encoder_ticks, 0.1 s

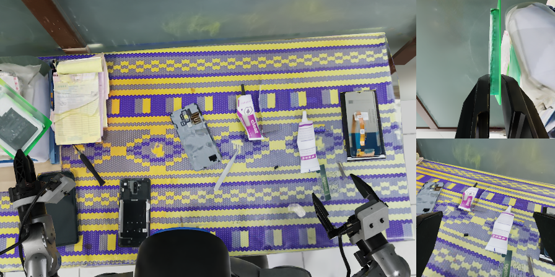R joints 13 -15 -71 -41 24 47 80, 164 -269 177, 88 39 -27, 40 -92 -2, 82. L joints 28 47 27 -25 37 9 6, 259 345 162, 97 24 -2, -2 0 -100, 9. Camera 109 -22 937, 21 -1 -98, -4 -100 0
2198,1881,1236,1581,2320,2583,2961,82,2361,2586,2351,1758,2468,2153,2116,9

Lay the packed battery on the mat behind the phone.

2198,1881,1236,1581,2320,2583,2961,82,2361,2584,2361,1748,2461,2161,2106,0
